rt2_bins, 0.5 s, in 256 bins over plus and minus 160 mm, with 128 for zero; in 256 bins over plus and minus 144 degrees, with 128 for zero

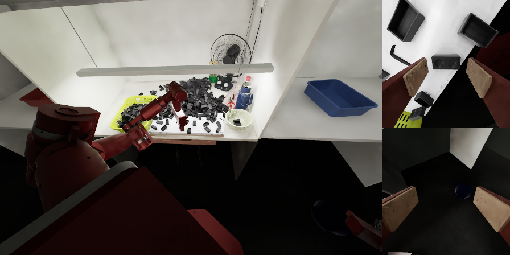R 592 -396 -26, 76 2 -65, 3 -100 0, 74. L 464 510 35, 0 0 -100, -43 -90 0, 53. Base. Head 42 50. Camera 110 51 663, 46 47 -75, 66 -75 -6

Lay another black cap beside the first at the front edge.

0 128 128 128 128 128 128 0 128 131 113 128 128 128 83 128 128 128 128 128
